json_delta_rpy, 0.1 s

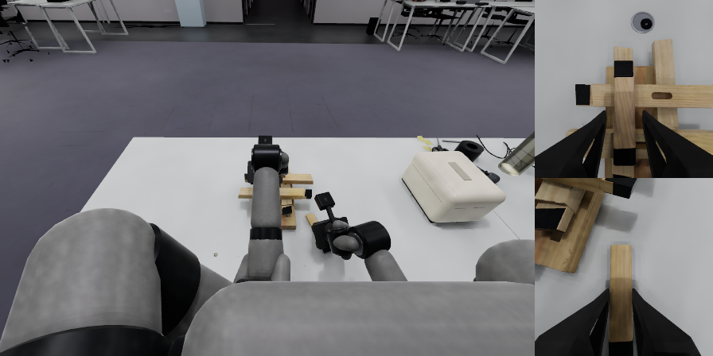R 408 -103 19, 56 17 -81, 29 -96 0, 28. L 560 65 100, 57 -1 -82, -1 -100 0, 43. Base. Camera 63 61 613, 69 0 -72, 0 -100 0

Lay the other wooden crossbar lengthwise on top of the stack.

{"right": {"position": {"x": 0.7, "y": -0.2, "z": -0.4}, "rotation": {"roll": 0.0, "pitch": -0.1, "yaw": 0.0}, "grip": 0.15}, "left": {"position": {"x": -3.0, "y": 15.7, "z": 2.9}, "rotation": {"roll": 0.0, "pitch": -0.5, "yaw": -0.6}, "grip": 0.94}, "base": {"forward": 0.0, "left": 0.0, "turn_left": -0.1}}
